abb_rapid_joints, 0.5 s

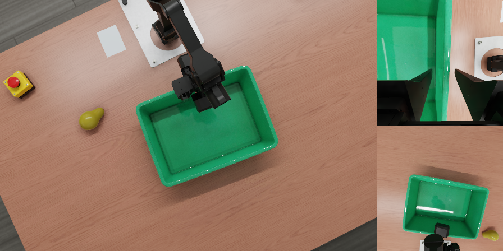R joints 4 85 66 -75 12 99, 234 -16 126, -5 -21 -98, -100 8 4, 46. Camera 427 -119 1401, -6 3 -100, 45 90 0
MoveAbsJ [4.5,85.0,66.1,-74.9,11.8,99.5], vmax, fine, tool0;
g_MoveTo 45.6;

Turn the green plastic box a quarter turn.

MoveAbsJ [4.4,85.0,65.2,-74.0,11.8,99.9], vmax, fine, tool0;
g_MoveTo 0.0;
